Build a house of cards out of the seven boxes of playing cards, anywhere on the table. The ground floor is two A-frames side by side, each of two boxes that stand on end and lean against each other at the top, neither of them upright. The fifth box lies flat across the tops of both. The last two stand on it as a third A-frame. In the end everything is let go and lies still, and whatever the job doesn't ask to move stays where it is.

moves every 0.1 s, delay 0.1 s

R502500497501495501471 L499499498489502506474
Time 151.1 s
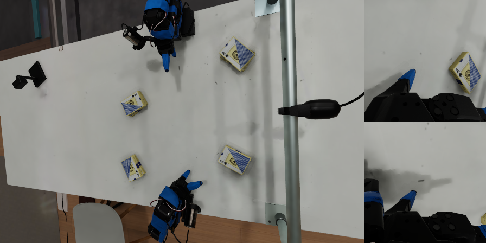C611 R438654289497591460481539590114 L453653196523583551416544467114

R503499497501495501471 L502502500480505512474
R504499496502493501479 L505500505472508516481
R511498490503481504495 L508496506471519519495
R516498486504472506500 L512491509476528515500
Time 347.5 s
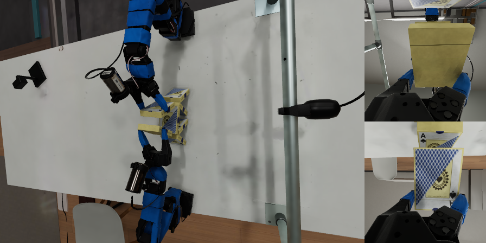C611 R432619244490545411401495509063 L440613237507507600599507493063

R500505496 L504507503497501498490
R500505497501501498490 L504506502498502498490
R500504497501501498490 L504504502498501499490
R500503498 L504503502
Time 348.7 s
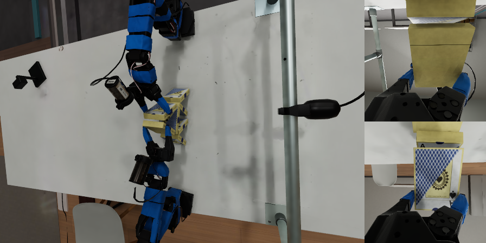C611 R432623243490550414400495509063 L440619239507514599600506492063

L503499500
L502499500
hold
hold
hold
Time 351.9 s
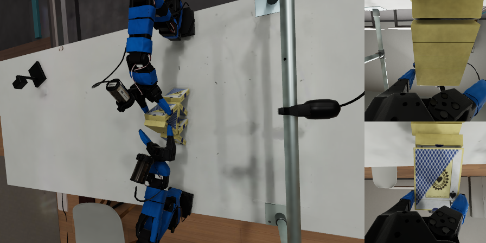C611 R432625242490552415400496509063 L442619239509515598599506490084

L504500500
R500500500500500500514
R500501501500500500514
R500500500500500500512
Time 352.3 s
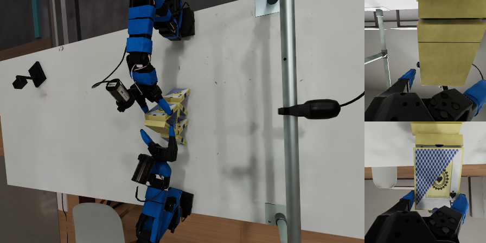C611 R432625242490551415400496509068 L443619239511515598599506488084

hold
hold
hold
hold
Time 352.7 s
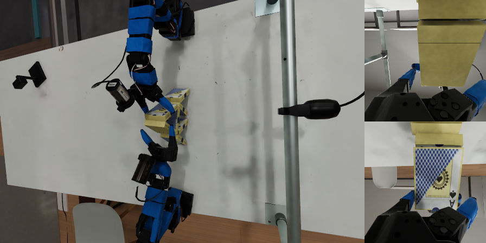C611 R432625242490551415400496509075 L443620239511516598599506488084

R498501501500501500510
R497500501500501500510
R495500500500502500507
R493500501
R494501501500502500500
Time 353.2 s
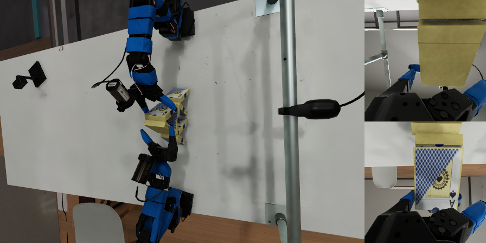C611 R432625242490551415400496509085 L443620239511516598599506488084

R494500501500503500500
R495497502 L499498498
R496496504 L499498495
R498492509 L499495491
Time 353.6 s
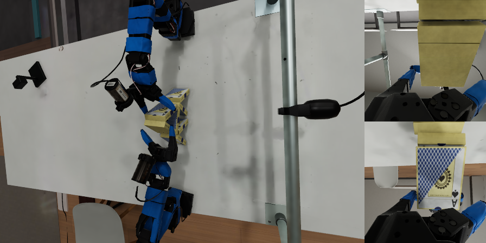C611 R431624243489551415401496510085 L443619239511515598599506488084

R498489512 L499494487
R499487515 L498495484
R499486517 L498494482
R499486520500501500500 L498492482
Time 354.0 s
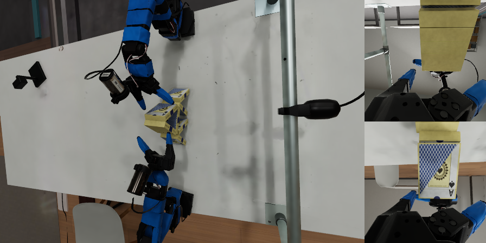C611 R432620248489552415401496510085 L443615233511514598599506488084

R500489519 L498492483499500500500
R499491514500501500500 L499495487
R499494512 L499497490498500500500
R499495512501501500500 L499497491
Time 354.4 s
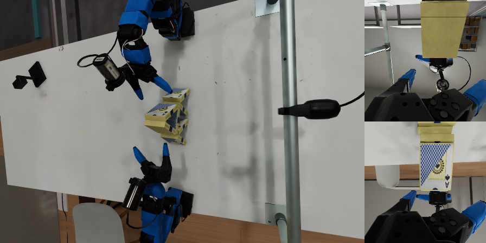C611 R432616254489553416401496510085 L442612227511515598599505488084

R499495511 L499495492
R499496508 L499496494
R498495508 L499496494
R499497506 L499497496500500501500
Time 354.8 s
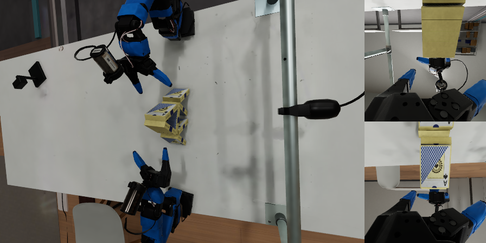C611 R433615258489554416401496510085 L442612224511518598599505488084

R499497505500501500500 L500497496
R498497507 L499496495
R499497507 L499495495
R498497504 L500497498
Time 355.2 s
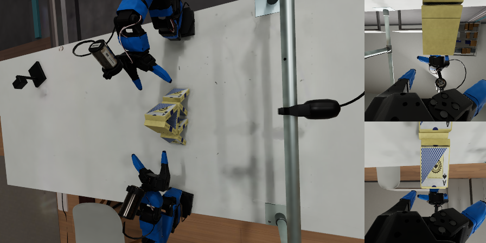C611 R433614260489554417401496510085 L442610222511519598599505488084

R498499501
hold
hold
hold
hold
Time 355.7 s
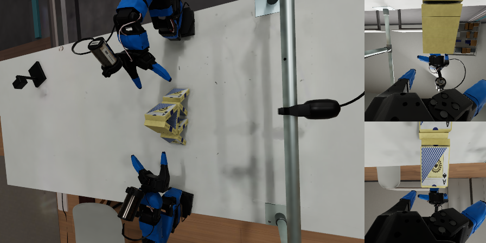C611 R433614261489554417401496511085 L442610222511519598599505488084

hold
hold
hold
hold
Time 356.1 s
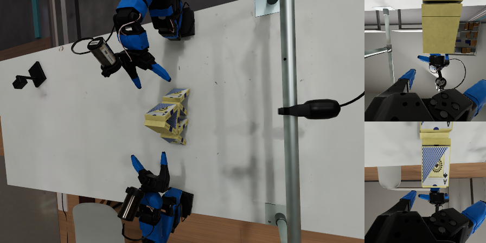C611 R432613261488554416401496511085 L442610222511519598599505488084

hold
hold
hold
hold
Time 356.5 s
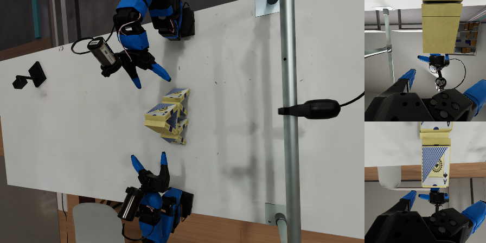C611 R432613261488554416401496511085 L442610222511519598599505488084

hold
hold
hold
hold
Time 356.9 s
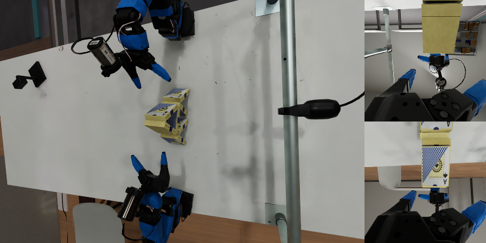C611 R432613261488554416401496511085 L442610222511519598599505488084

done
